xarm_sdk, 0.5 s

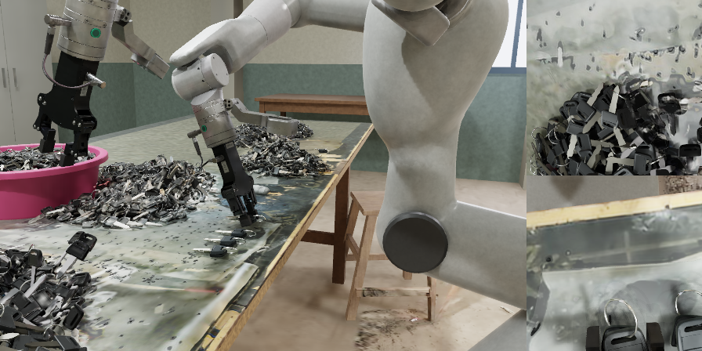R 284 98 27, -36 1 -93, 2 100 0, 28. L 461 354 178, 38 -1 -93, -91 19 -37, 36. Camera -18 879 294, 32 -92 -23, -94 -33 1
right.set_servo_cartesian([284.1, 98.0, 26.9, 179.9, -21.2, 178.8])
right.set_gripper_position(334)
left.set_servo_cartesian([461.5, 353.7, 177.9, -158.2, 3.7, -100.2])
left.set_gripper_position(430)

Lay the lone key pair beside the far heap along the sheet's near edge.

right.set_servo_cartesian([285.4, 97.6, 19.7, 180.1, -21.1, 179.3])
right.set_gripper_position(515)
left.set_servo_cartesian([461.5, 353.5, 177.9, -158.2, 3.7, -100.2])
left.set_gripper_position(433)
